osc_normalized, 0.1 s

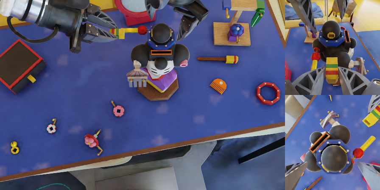R 441 -81 458, -15 20 -97, 80 59 -1, 76. L 449 41 439, -12 -81 -57, -99 14 1, 17. Camera 78 31 1036, 34 -5 -94, -15 -99 0

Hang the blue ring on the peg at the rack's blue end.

[0.002, 0.003, 0.001, -0.004, -0.002, 0.002, -0.92, 0.000, 0.000, 0.000, 0.000, 0.000, 0.000, 1.00]
